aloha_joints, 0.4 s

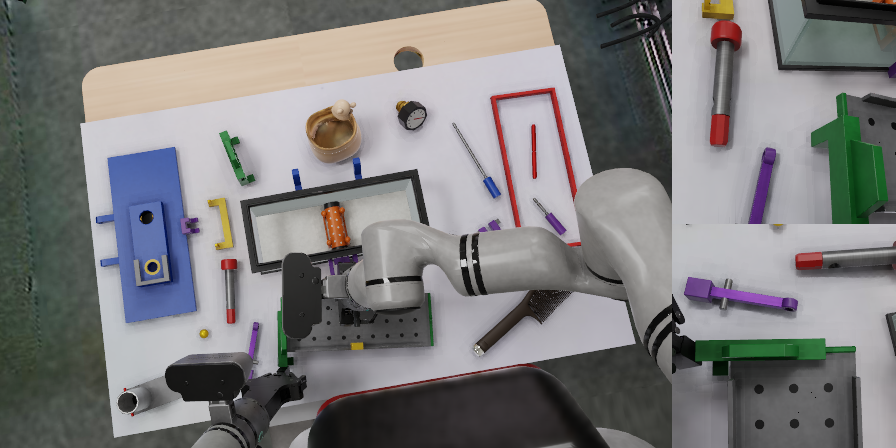R joints 59 120 -158 -70 51 58 2, 215 15 44, 2 15 -99, 99 -14 0, 3. L joints 22 -99 153 106 2 -40 -52, 120 117 46, 31 -31 -90, -12 -95 29, 0. Camera 155 35 984, 18 -3 -98, -17 -98 0
[0.390, -1.733, 2.671, 1.852, 0.041, -0.694, -0.900, 0.00, 1.026, 2.088, -2.750, -1.215, 0.892, 1.021, 0.031, 0.05]

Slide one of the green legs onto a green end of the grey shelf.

[0.358, -1.742, 2.660, 1.846, 0.018, -0.711, -0.900, 0.00, 1.026, 2.088, -2.750, -1.215, 0.892, 1.021, 0.031, 0.00]
